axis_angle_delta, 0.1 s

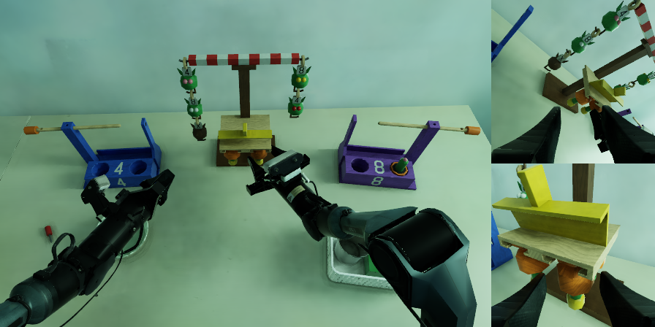R 471 -44 127, 85 51 -15, 51 -86 0, 57. L 354 168 207, 88 -38 -28, -2 -62 79, 45. Camera 16 -12 766, 56 1 -83, 0 -100 -2

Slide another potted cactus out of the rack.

right position: 0.9 0.2 -0.6; rotation: -0.54 0.59 -0.60 1.2; gripper: 5.8
left position: 0.0 0.0 0.0; gripper: 4.4
